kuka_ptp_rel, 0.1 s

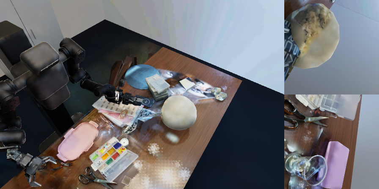R joints 21 -9 -24 -151 14 72 50, 362 -339 179, 79 19 -58, 23 -97 -1, 107. L joints 21 1 2 -121 28 3 22, 463 312 176, 94 34 -6, 33 -83 44, 44. Camera 891 -300 1148, -36 53 -77, 82 57 1

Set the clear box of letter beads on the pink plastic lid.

L: PTP_REL {A1 -1.01, A2 -0.54, A3 -0.50, A4 1.84, A5 1.14, A6 -3.44, A7 2.07}
L: GRIP(44.2)
